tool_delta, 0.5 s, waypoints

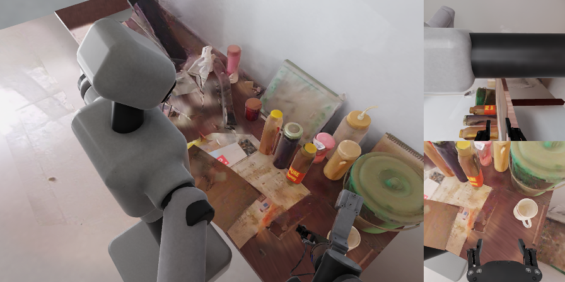R 276 715 211, 25 83 50, 86 4 -51, 70. L -209 912 562, 82 2 -58, -3 100 -1, 30. Camera 937, 0 81 59, 100 0 0

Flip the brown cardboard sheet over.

L504518503502500501501
